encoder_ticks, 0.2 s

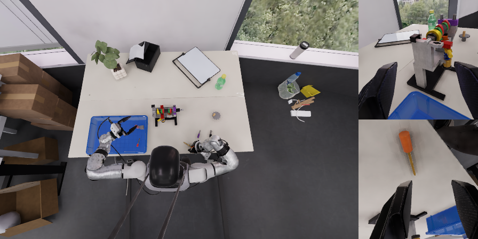R joints -30 -72 4 -37 -59 -92 23, 146 -126 78, 6 40 -91, -80 57 20, 41. L joints -101 113 -137 -8 -94 -48 -51, 263 215 202, 64 -76 -10, -76 -64 -9, 59. Camera 19 -43 1053, 30 0 -95, 3 -100 1
1704,1234,2097,1624,1375,1001,2311,41,895,3328,491,1958,981,1503,1470,59

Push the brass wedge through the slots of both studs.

1722,1207,2124,1524,1198,1001,2229,41,920,3330,441,1915,933,1450,1480,60
